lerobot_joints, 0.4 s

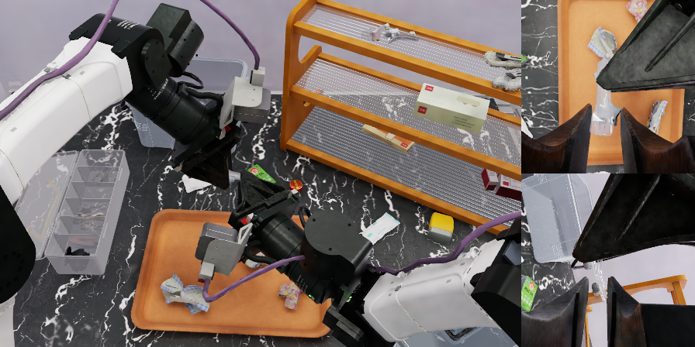R joints 52 97 35 66 7 -71, 330 21 201, 72 69 6, 18 -27 94, 15. L joints -26 113 112 -72 40 59, 339 48 201, -8 -67 -74, -100 3 7, 22. Camera -115 -3 734, 65 0 -76, 1 -100 0
{"right_j1.pos": 51.5, "right_j2.pos": 97.5, "right_j3.pos": 35.2, "right_j4.pos": 65.8, "right_j5.pos": 7.4, "right_j6.pos": -70.9, "right_grip.pos": 16, "left_j1.pos": -25.7, "left_j2.pos": 113.4, "left_j3.pos": 111.5, "left_j4.pos": -71.9, "left_j5.pos": 40.0, "left_j6.pos": 59.0, "left_grip.pos": 24}

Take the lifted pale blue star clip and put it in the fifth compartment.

{"right_j1.pos": 51.5, "right_j2.pos": 97.3, "right_j3.pos": 35.3, "right_j4.pos": 65.1, "right_j5.pos": 7.4, "right_j6.pos": -70.9, "right_grip.pos": 13, "left_j1.pos": -25.6, "left_j2.pos": 113.7, "left_j3.pos": 112.3, "left_j4.pos": -72.4, "left_j5.pos": 40.4, "left_j6.pos": 59.5, "left_grip.pos": 21}
